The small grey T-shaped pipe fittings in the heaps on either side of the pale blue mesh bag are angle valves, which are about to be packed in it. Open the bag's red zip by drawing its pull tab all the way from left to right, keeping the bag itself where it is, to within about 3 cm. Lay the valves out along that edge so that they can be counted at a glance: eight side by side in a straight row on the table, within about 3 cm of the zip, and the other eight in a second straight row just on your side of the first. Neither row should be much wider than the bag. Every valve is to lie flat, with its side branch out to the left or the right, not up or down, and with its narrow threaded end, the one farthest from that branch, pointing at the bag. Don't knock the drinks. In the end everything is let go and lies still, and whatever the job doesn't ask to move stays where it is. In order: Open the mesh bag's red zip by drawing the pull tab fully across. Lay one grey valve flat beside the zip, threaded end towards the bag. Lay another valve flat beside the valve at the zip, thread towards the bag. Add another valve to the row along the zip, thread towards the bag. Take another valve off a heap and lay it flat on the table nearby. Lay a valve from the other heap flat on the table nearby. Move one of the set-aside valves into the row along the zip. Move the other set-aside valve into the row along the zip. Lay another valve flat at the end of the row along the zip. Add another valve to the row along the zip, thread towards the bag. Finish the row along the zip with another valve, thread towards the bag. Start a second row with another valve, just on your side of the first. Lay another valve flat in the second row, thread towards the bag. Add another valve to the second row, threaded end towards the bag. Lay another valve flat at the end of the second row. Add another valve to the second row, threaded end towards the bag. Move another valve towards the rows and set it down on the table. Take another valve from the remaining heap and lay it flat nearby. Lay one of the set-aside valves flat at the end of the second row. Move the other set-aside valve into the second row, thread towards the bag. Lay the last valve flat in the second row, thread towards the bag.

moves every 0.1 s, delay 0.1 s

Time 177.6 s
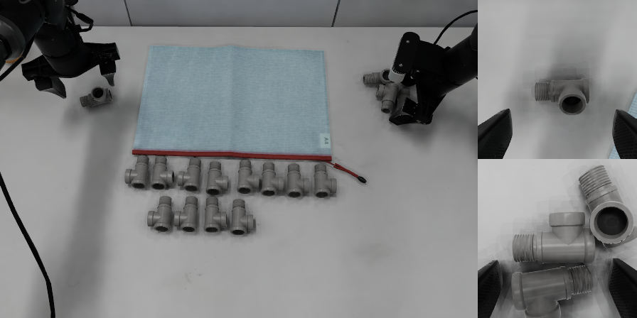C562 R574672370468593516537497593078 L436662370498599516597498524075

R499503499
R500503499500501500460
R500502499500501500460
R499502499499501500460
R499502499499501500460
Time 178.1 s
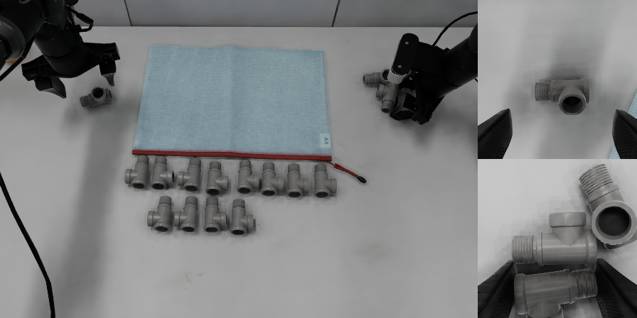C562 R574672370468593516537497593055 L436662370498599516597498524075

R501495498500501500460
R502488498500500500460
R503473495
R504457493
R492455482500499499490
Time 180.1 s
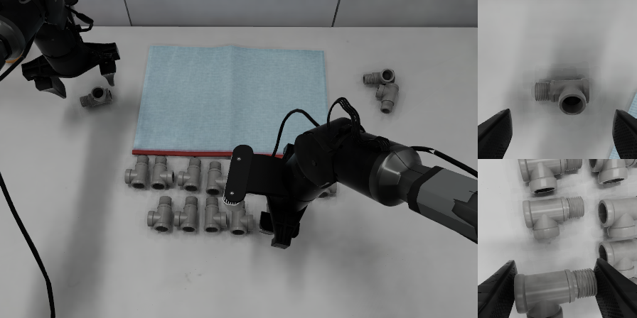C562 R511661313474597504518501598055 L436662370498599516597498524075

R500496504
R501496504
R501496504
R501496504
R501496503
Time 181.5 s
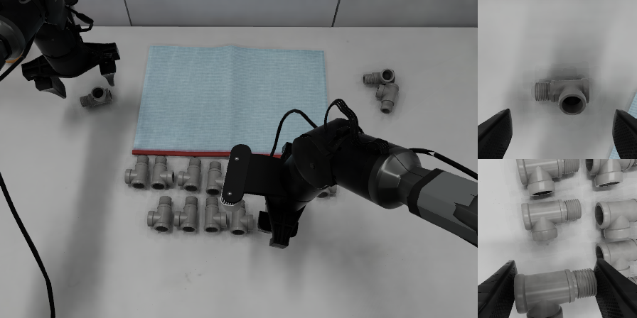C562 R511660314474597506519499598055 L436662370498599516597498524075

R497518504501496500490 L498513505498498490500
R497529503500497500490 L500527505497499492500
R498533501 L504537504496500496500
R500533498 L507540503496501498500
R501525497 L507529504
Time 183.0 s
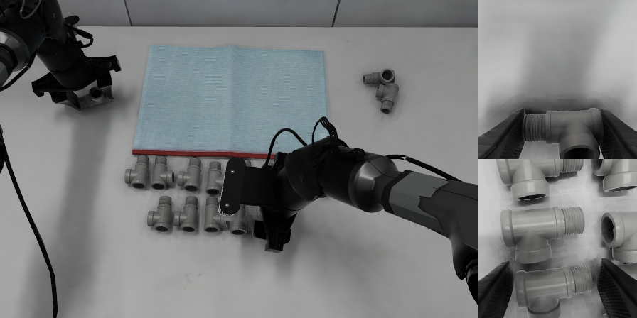C562 R509671316473596508515496599061 L435676372506599512596491528054

R505459497498501499500 L501487497499501499460
R515459511498509498500 L500475490500508498490
R525467524497516497500 L499462484502516497490
R542483542496527497515 L497464474508531494490
R553493555496535497515 L496473467512541492490
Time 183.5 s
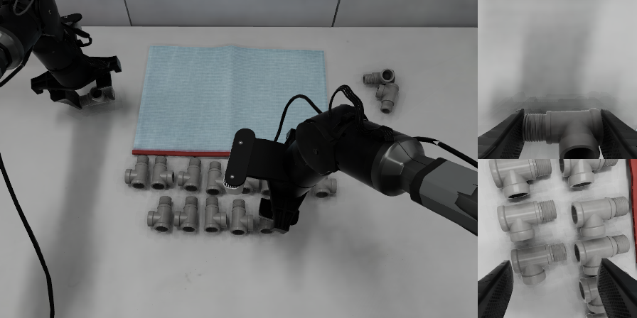C562 R515656323475596510530498595068 L437669367513599511599486510054

R559500563496540498507 L494484463517549492490
R561505564496541498500 L495489463521552491490
R561505564497541499500 L496489463525553492490
R560505563497541499500 L497489463528552492490
R560504563498541501500 L497489468527545493490
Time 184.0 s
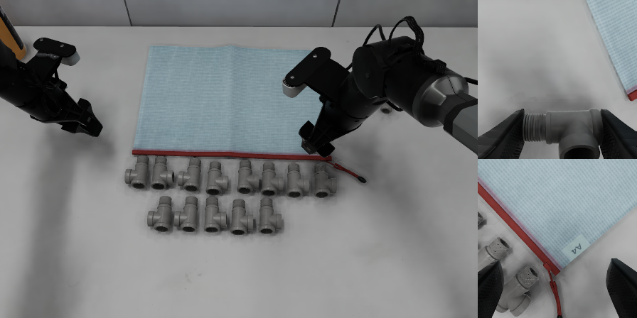C562 R537656348484597520574498568076 L436667351536592516581478445054

R561504563499541501500 L498489472526539494490
R558505559500539502500 L498489482519526496490
R554505555501537502500 L498490489513516498490
R540505538500527502500 L498491496506506499490
R529505524499519502500 L499492498503502499490
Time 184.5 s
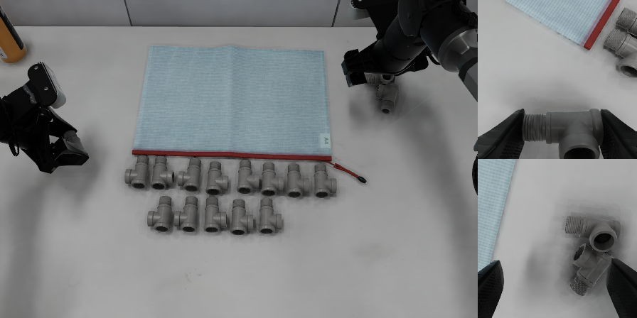C562 R560657374495595530598500518076 L435666342551584520547493412054

R516505509498510501500 L499492499
R507504502497504500500 L499493499
R503504498497501499500 L498493499
R503504497 L498493499
R502504496 L499494499
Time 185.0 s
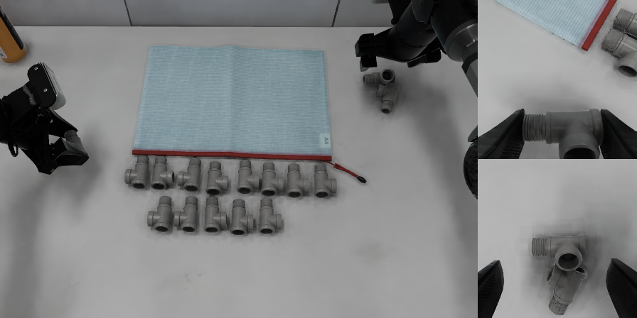C562 R565657379497595530600501506076 L435665343551583521546494412054

R502504497 L500496498
R502503497 L501498498
R502502498 L501499498
hold
hold
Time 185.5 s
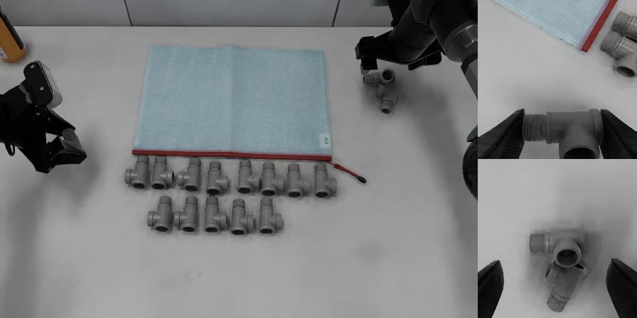C562 R565658378498596528600501506076 L435664342551583522546494412054

hold
hold
R501513504 L501507500
R502526508 L502515500
R502536512 L501523501
R501539515 L500530502
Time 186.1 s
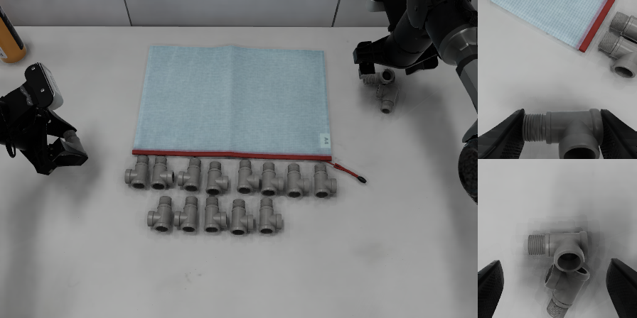C562 R565663379498596527600501507076 L435666342552583522546494412054

R501528514 L499530501
R501516511503499500500 L499526501
R501505508503499500500 L499519501
R501501507503499500500 L499513501
R502502505 L500510501
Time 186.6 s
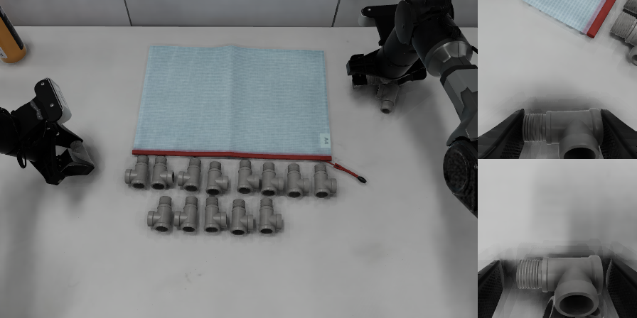C562 R565673382498596526600501506076 L435674342552582522546494412054

R502502504 L500508500
R502502504502499500460 L500508500499499501514
R502502503502499500460 L500507500499499501507
R502503503502499500460 L500507500
R501503501501500500460 L500508500
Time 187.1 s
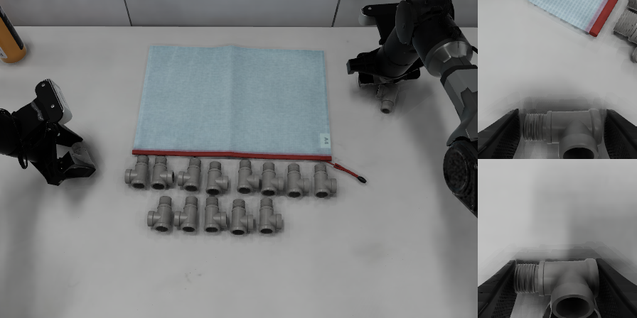C562 R566673383498596528600500507053 L435674342552582522547494412061

R501495499500500500460 L500500500
R501487496499500500460 L500490500
R502473489499505499490 L500472501498500503500
R504460482499510498490 L499456502498501505500
R508461471502524497490 L500461501495501513500
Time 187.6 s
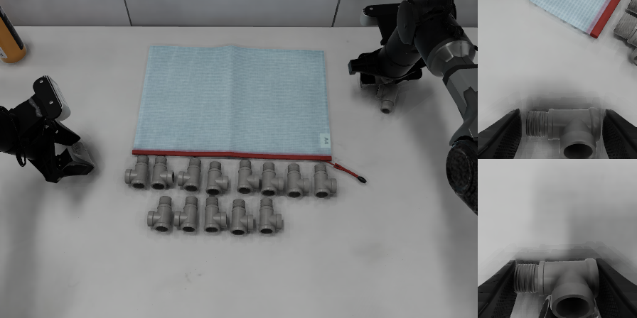C562 R567671381499596527600500505053 L435671343550584522548494413061

R510469463505535495490 L499474499491501521500
R510481457509543494490 L499488497487501529515
R511487456513547493490 L497495497486500533516
R512489455517549493490 L495497497488499530508
R513489455521549492490 L494500498490499526500
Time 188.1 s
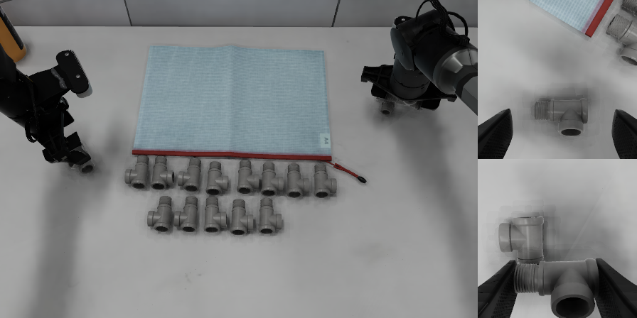C562 R572664362524593526588490454053 L435662343521597510547499412075

R511490463521541493490 L494501499493499517500
R509490470520534494490 L495501500496499510500
R505490483514521496490 L496500501499499505500
R502490492510512498490 L497500502
R499491498506505499490 L498499502
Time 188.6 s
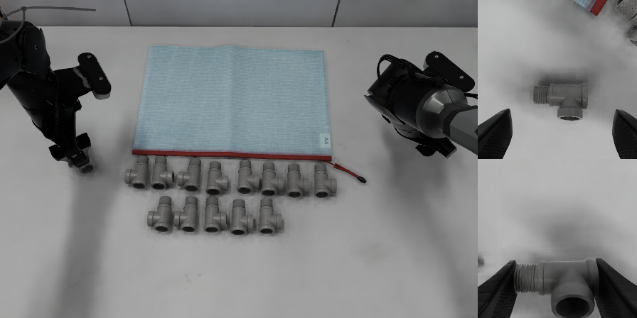C562 R576663348548584527554497416053 L434662342503600502548500412075

R498491500504502500490 L499499502
R497491501
R497492501
R497492501
R498494501
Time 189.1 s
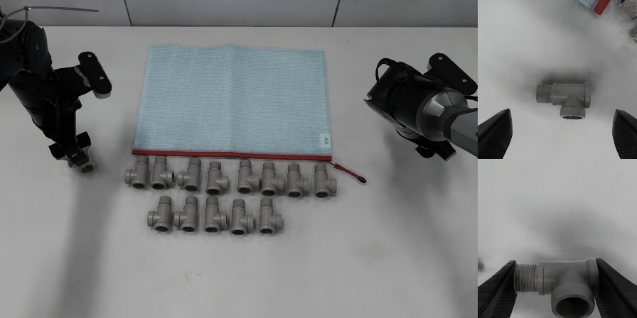C562 R576662347549583528551499414053 L434662342502600503548502412075

R499496500
R500498500
hold
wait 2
R500500499498496500490 L502500502497500504500
R499500500498491501490 L505500504494500508500
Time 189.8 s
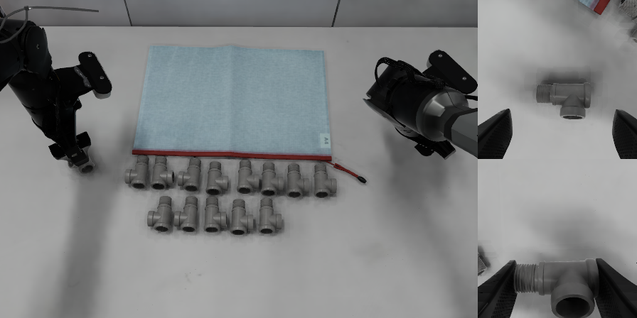C562 R576661348549582530552500414053 L434662342501600502548502412075

R498500501496479503490 L503513501492500509500
R496501504496470505490 L500526497491500507500
R495501506497461505490 L496536495494499504500
R495501506499457504490 L495538495496499502500
R494501506502454503490 L496528498
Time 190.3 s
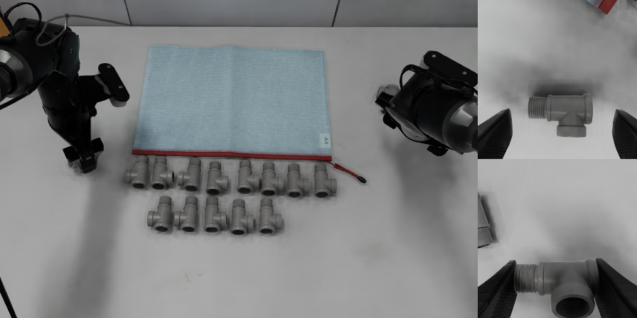C562 R575661347530586541582499443053 L434672341492599491548496412075

R493500507505453502490 L497520500
R493499507507459500490 L497511500
R494498508509465499490 L497506499
R495503507508477500490 L497505499
R497509507506486501490 L497505498
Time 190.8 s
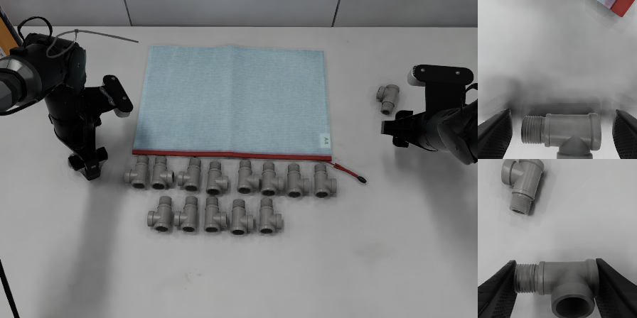C562 R574662348504584553600500492053 L434676342492599492548497412075

R499517506504495502490 L497505498500500500460
R500524505503499501490 L497505498500500500460
R501526504 L498505497499500500460
R500524503 L499504496499500500460
R499517503 L500496497499500500460
